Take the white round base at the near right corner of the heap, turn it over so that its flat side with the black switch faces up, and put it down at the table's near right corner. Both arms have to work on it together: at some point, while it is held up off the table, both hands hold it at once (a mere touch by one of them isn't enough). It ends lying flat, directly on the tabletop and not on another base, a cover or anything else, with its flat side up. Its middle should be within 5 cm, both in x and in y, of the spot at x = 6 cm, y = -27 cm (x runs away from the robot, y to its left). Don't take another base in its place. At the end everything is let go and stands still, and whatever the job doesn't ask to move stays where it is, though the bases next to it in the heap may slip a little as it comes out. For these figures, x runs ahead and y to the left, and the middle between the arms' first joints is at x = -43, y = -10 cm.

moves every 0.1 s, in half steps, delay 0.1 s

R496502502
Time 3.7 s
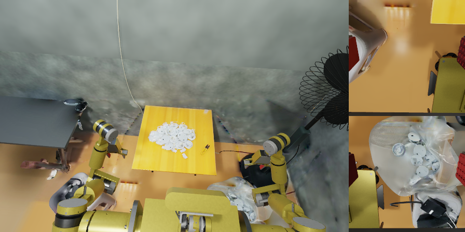C552 R629773362496600503600504497085e640744315 L421773377502600503600498495084e405744332

R496504506502498500500
R477508518504494500500
R460514527506490502500e516498499
R437520541510484503495e516498497
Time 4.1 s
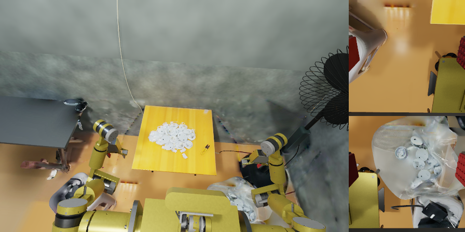C552 R624774365495600506600505500084e639745315 L421773377502600503600498495084e405744332

R425526551514482501495
R412530558516480503494
R406532561514478503500
R404532561514478503500
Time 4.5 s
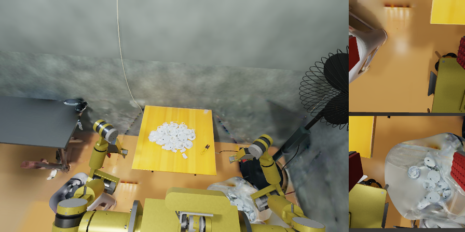C552 R606779376491598516599507514078e638745316 L421773377502600503600498495084e405744332

R404532563516478503500e493494511
R406532563516478503495e499490514
R410532562516478501495
R408532565516478501493
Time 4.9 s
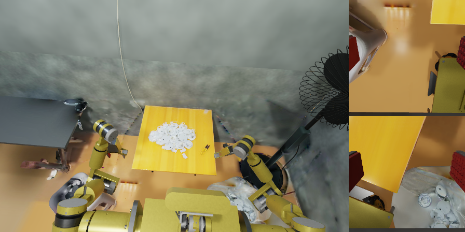C552 R584786389484595525595508531076e635745318 L421773377502600503600498495084e405744332

R406532563516478503500e489482521
R406530563516478503500e496474526
R412532566518478501500
R416530562516480501500
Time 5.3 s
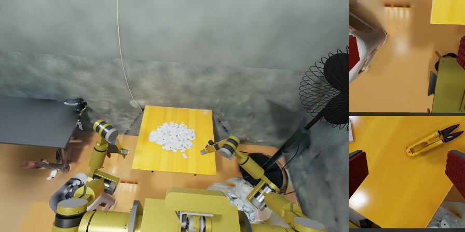C552 R562792403476591534588505548071e631741322 L421773377502600503600498495084e405744332

R418528556514480503500e476470528
R433522547512484501494e488466529
R459518539510488499494
R474508526506492500500
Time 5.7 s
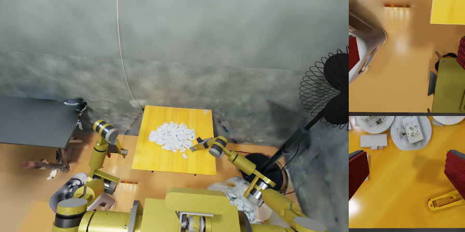C552 R545798414469587539580502559067e626737327 L421773377502600503600498495084e405744332

R491506515
R501502508e509486509
R504502504e515488507
R510502505
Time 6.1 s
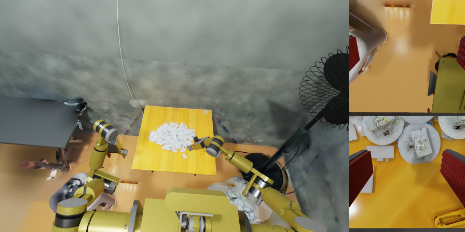C552 R541799415468586539579502562064e623735329 L421773377502600503600498495084e405744332

R508500505
R508500505
R508502505
R504502504
hold
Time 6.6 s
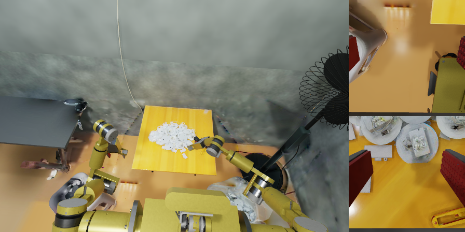C552 R542799416468586539579501561064e624734329 L421773377502600503600498495084e405744332

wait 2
R500506506504498502500
R499512510506496502500
R500532524512494503485
R497546538519490507485
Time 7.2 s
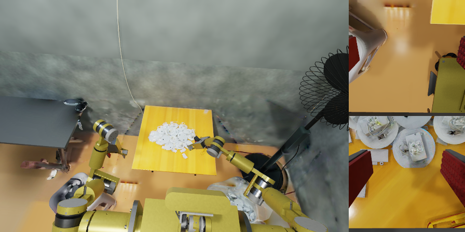C552 R541800419466584543578499563062e625735328 L421773377502600503600498495084e405744332

R498554532517490507480e519510491
R496548528512494505494e514496501
R499540520506496502500
R497528512
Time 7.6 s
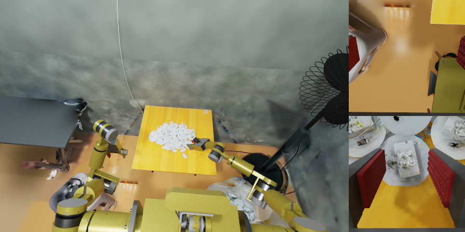C552 R541810425460577549574495568040e628737326 L421773377502600503600498495084e405744332

R496516506
R496508504
R498502502500500500472
R500500500500500500472
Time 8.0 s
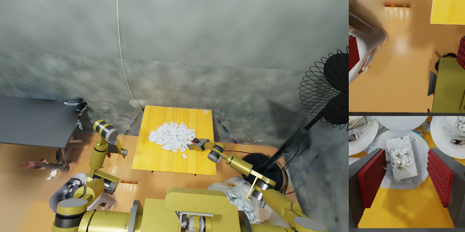C552 R540813427460577549574495568035e627737327 L421773377502600503600498495084e405744332

R500500500500500500481
hold
hold
hold
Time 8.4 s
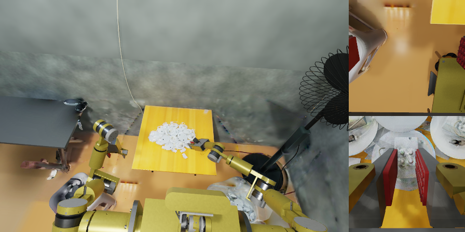C552 R540813427460577549574495568017e627737327 L421773377502600503600498495084e406744332

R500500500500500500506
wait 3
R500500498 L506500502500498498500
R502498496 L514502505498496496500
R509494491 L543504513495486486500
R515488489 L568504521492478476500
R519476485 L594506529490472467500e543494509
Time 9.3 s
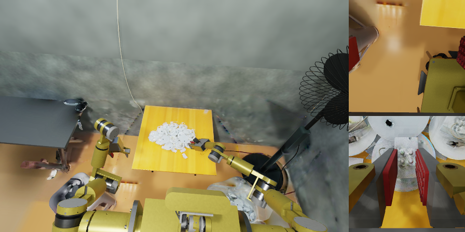C552 R541812426459577550573495568017e629737326 L427774379509600500600491503084e410744332

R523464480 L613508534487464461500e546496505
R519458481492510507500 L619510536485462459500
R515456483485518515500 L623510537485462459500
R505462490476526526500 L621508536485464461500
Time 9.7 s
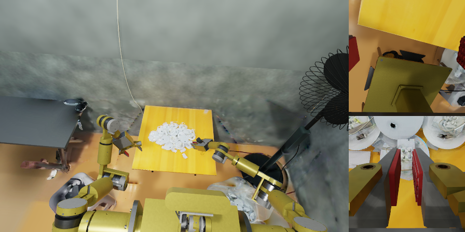C552 R545805422459577548577501564011e634737325 L451776387538593498588465531084e420744333

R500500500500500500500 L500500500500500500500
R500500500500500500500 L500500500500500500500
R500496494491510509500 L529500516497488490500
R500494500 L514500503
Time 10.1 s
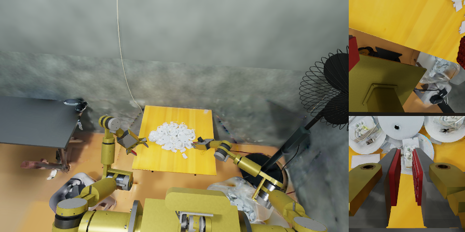C552 R545802421457578546581511558011e635737325 L461776390547588499580457541084e425744332

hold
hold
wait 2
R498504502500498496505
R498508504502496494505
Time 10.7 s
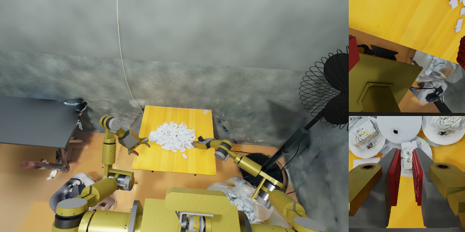C552 R545802421457578546581511557011e635737325 L462776390549587499580456542084e426744332

R493518509507490485520
R489528513508484475518
R487528513507488479521
R489528515505492486512
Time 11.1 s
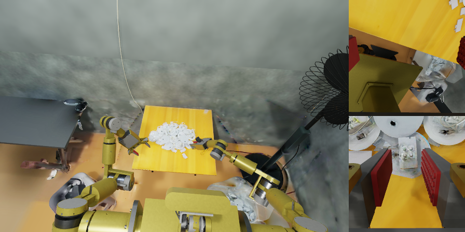C552 R544807423463581546577499563030e630735328 L462776390549587499580456542084e426744332

R491526509503494492507
R491520509
R496514504
R498506502
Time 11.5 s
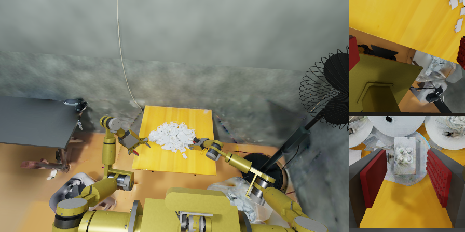C552 R543812425467582547575493566038e625734329 L462776390549587499580456542084e426744332

hold
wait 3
R498502500
R496504500
R496506502
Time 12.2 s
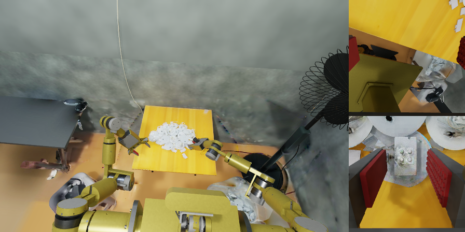C552 R542812425466582547575493566038e624734329 L462776390549587499580456542084e426744332

R494510504
R494508504
R496506502
R498502500500500502471
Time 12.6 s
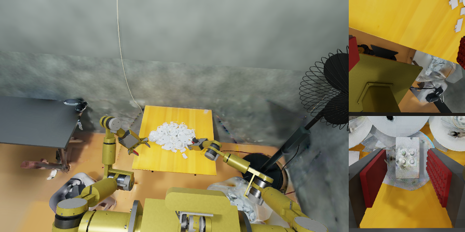C552 R541814426466582547575493566038e623734329 L462776390549587499580456542084e426744332

R500500500500500502471
R502502500500500500480
R500502500500500500494
R500502500500500500494
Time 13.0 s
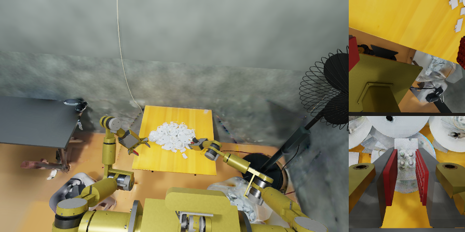C552 R541814426466582547575493566016e623734329 L462776390549587499580456542084e426744332

R500500500500500500493
hold
hold
hold
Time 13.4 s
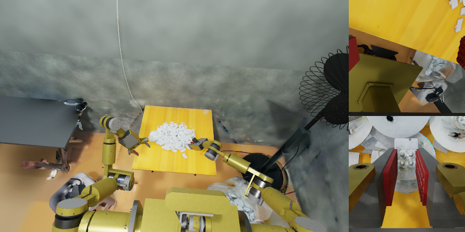C552 R541814426466582547575494566016e623734329 L462776390549587499580456542084e426744332

hold
R502500498
R504498498
R510494493
R513488487 Le478504500
R519478483 Le474504500
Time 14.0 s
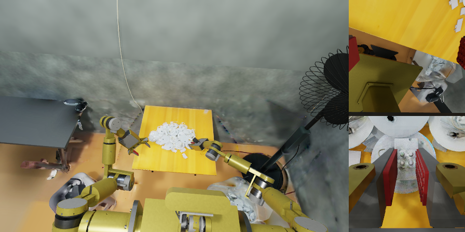C552 R542813425465581547575494566017e625734329 L462776390549587499580456542084e426744332

R523466480
R519458483493508509490
R513456485487516515490e518504493
R507460489478528524490e506506494 L508500501500498498500
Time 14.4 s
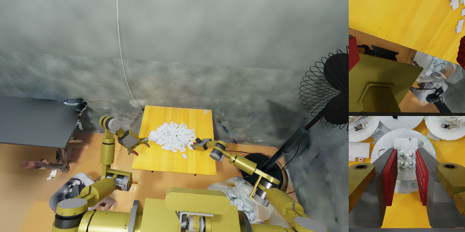C552 R546806421464582545577499563017e631735328 L461776390548588499580457542084e423745332

R497468490468536534490 L514502505498496496500e480504497
R493468492466538536490 L541504513495486486500e491510491
R494470494464540537490 L562506520492478476500
R494470494465540539490 L592508526488472467500
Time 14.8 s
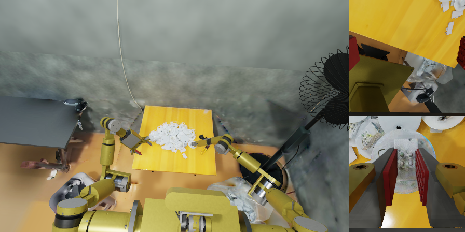C552 R545799419455582536587532537017e632735327 L468776393555584501573452549084e423746330

R496472494465540539490 L611510532485466463500
R496470496467540538490 L617510532485464461500e533532454
R494472494465540539490 L621510534485462457500e528538444
R496474494464538537490 L616512530485464459500
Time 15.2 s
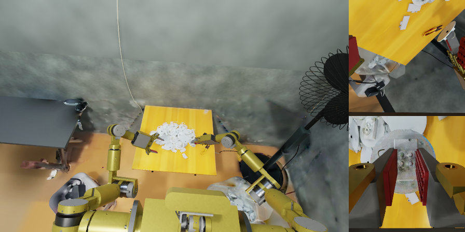C552 R544792418442575531579561498017e632738325 L491777401575565512541441569084e433751322

R494472494464540537490 L623510531485464459500
R493472492465540539490 L621510532485464459500e550524434
R495474492467538538490 L614510530485464459500e524528436
R496476494470534532490 L596512523488470467500
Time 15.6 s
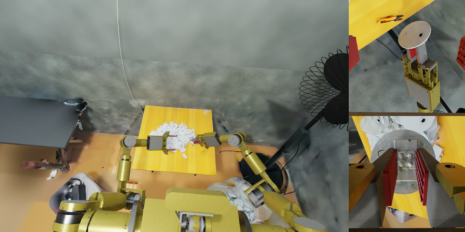C552 R543786417431565531552574458017e631743320 L516779410586541530500442581084e444757310

R496480494474530528490 L579510514488478473500
R498488496483518519490 L547506509493486482500e483516481
R500494498491510509490 L524506500495494492500e474514494
R500496500496504504490 L510502499
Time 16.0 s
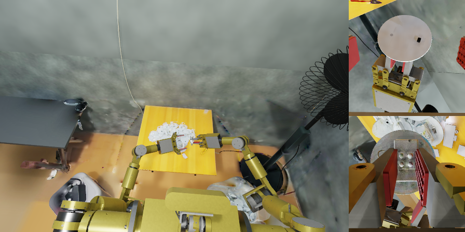C552 R542783416426558533529573438017e630747315 L531780413587529541478449583084e445760302

hold
hold
hold
hold
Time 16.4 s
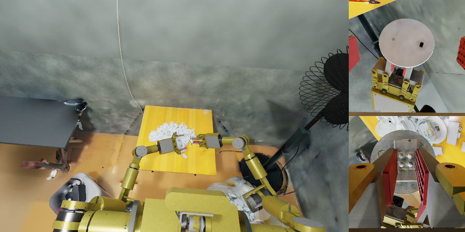C552 R542782416425557534527573437017e630748315 L531781414587529541477449583084e443761302

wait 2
L508502501502502502500
L514504505
L527506512502504504500e472496534
L539510517502506506500e465490549
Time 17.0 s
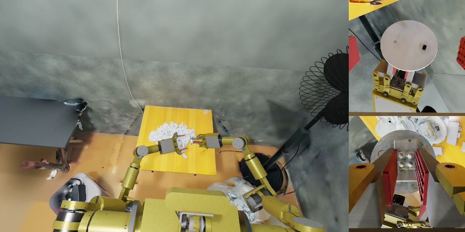C552 R542782416425557534527573437017e630748315 L534782414587529540478449583084e443760304

L533516514502506506500
L527510512
L519504509
L512502505e465498520
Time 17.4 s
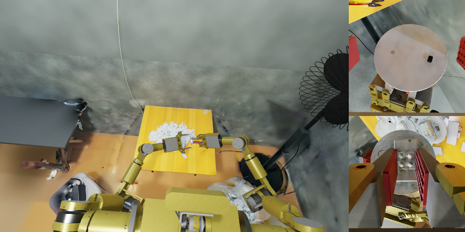C552 R542782416425557534527573437017e630748315 L540784417587531538482448583084e439758311

L504500502500500500476e463502517
L498506498500502502476
L500500500500500500482
L500500500500500500494
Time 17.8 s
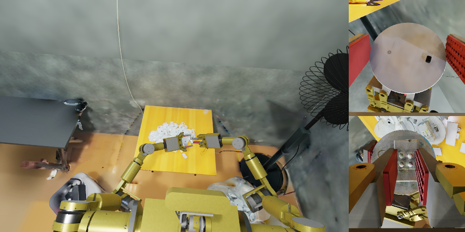C552 R542782416425558534527572437017e630748315 L541784418587531538482448584067e435758313

L500500500500500500493
L500498500500500500493
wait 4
R500500500500500498521
R500500500500500498521
